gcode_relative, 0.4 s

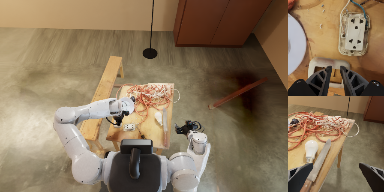R 351 -296 166, 77 22 -60, 29 -96 1, 82. L 412 149 58, 2 -7 -100, -99 -13 -1, 16. Camera -114 -18 1222, 55 -1 -84, 1 -100 2

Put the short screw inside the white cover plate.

T2 G91 G1 X-10.0 Y-78.7 Z-3.1 A-11.4 B-1.4 C18.6 S9.4
